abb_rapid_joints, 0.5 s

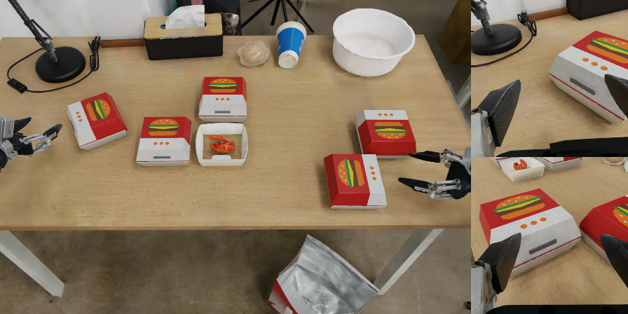R joints -101 -26 74 51 86 -17 -81, 580 -414 98, 52 77 -37, 83 -55 0, 75. L joints -80 -32 107 -69 -109 29 17, 736 405 100, 89 -28 -36, -30 -95 -1, 76. Camera 151 -33 761, 58 -1 -82, -3 -100 -1
T_ROB_R: MoveAbsJ [-101.3,-26.4,73.8,51.5,86.0,-17.3,-80.9], vmax, fine, tool0;
T_ROB_R: g_MoveTo 75.1;
T_ROB_L: MoveAbsJ [-80.2,-32.5,107.4,-69.3,-108.8,29.0,16.9], vmax, fine, tool0;
T_ROB_L: g_MoveTo 76.2;

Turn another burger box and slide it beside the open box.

T_ROB_R: MoveAbsJ [-103.4,-27.1,73.0,52.3,84.1,-15.3,-82.4], vmax, fine, tool0;
T_ROB_R: g_MoveTo 76.1;
T_ROB_L: MoveAbsJ [-78.3,-34.3,108.2,-69.4,-110.1,30.7,16.1], vmax, fine, tool0;
T_ROB_L: g_MoveTo 76.4;
